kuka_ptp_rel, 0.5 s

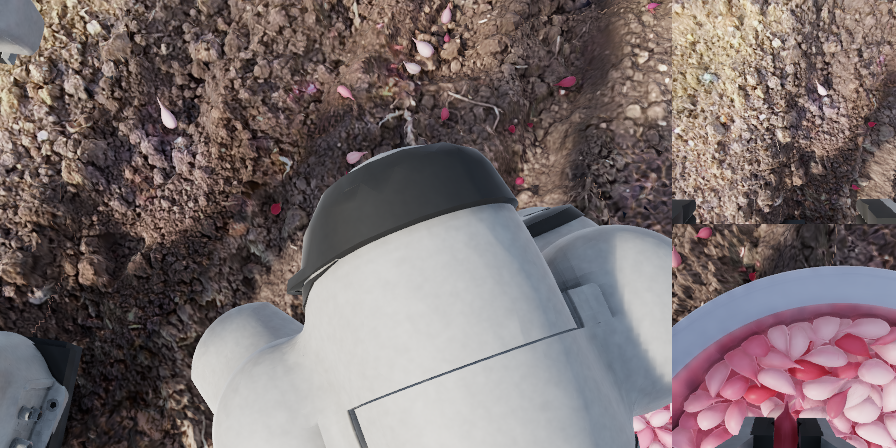R joints -36 -1 -27 -168 -3 167 -16, 153 -505 214, 0 0 -100, 0 -100 0, 11. L joints -1 -38 0 -160 0 121 45, 326 205 419, -2 0 -100, -1 -100 0, 78. Camera -9 -225 1161, 26 3 -96, 13 -99 0

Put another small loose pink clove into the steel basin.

R: PTP_REL {A1 -7.73, A2 8.54, A3 8.51, A4 2.85, A5 25.83, A6 4.94, A7 -19.62}
R: GRIP(7.8)
